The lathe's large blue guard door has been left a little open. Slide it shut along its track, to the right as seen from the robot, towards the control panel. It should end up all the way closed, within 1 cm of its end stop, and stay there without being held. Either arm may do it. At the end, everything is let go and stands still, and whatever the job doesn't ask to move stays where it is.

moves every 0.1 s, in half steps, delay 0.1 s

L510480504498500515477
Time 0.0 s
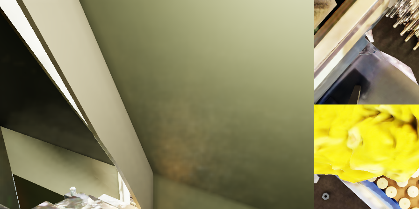C524 R479632550453588490481500598094 L519633443454589490481501598094

L517460506493500529477
L520428499495496542488
L518406479497488550500
L509382460502480553500
L504370453503478554500
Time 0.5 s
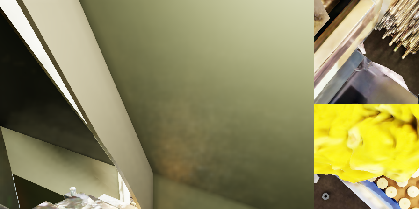C524 R479632550453588490481500598094 L522625446440579493485498599072

L502364442503474552500
L502364437502474549500
L495364433500472545500
L490368430496472543500
L473380435491474540500
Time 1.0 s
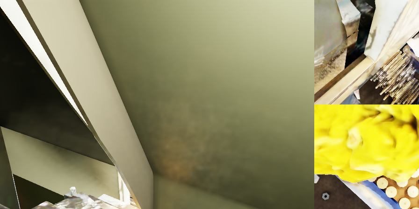C524 R479632550453588490481500598094 L523598437418556487474484595072

L458386440489476540500
L438394444489480540500
L423394446490484546500
L424418459491490540500
L433438474495498535500
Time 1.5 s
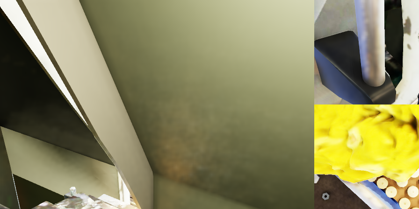C524 R479632550453588490481500598094 L516583423415540466457482589072

L446458487494504527500
L457464489497504524500
L467466493496504521500
L471468493497502519500
L475470491496502517500
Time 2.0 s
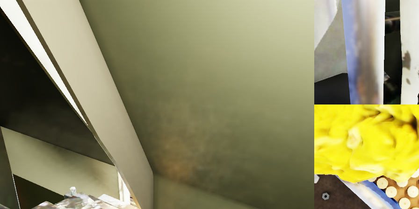C524 R479632550453588490481500598094 L505579418412530463456478587072

L478474490498500515500
L478474490498500515500
L478478493497500512500
L484480495497500512500
L488482497496502510500
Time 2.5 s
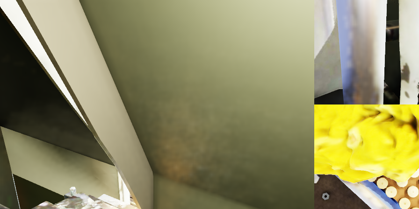C524 R479632550453588490481500598094 L502578417411526462456476587072

L494482498496502510500
L498478499496502510500
L498480499496502510500
L498480499497502508500
L500482500497502508500
